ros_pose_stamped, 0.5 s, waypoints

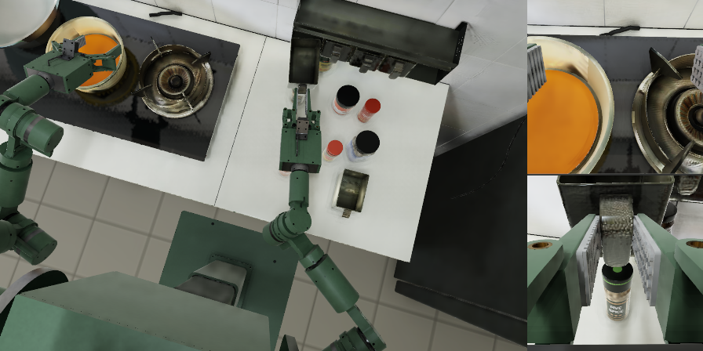R 639 -96 221, 91 19 -36, 20 -98 0, 21. L 619 416 258, 76 -1 -65, 1 -100 3, 85. Base. Camera 275 -100 1135, 15 4 -99, 27 -96 0
right_pose: {position: {x: 0.6389, y: -0.0960, z: 0.2214}, orientation: {x: -0.820, y: -0.083, z: -0.563, w: 0.057}}
right_gripper: {position: 0.0208}
left_pose: {position: {x: 0.6190, y: 0.4156, z: 0.2577}, orientation: {x: 0.909, y: 0.009, z: 0.418, w: 0.010}}
left_gripper: {position: 0.0852}
base: {forward: 0.0000, left: 0.0000, turn_left: 0.000}

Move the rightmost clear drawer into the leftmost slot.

right_pose: {position: {x: 0.6449, y: -0.0880, z: 0.2174}, orientation: {x: -0.824, y: -0.037, z: -0.565, w: 0.023}}
right_gripper: {position: 0.0092}
left_pose: {position: {x: 0.6197, y: 0.4158, z: 0.2572}, orientation: {x: 0.909, y: 0.010, z: 0.416, w: 0.010}}
base: {forward: -0.0001, left: 0.0000, turn_left: 0.000}
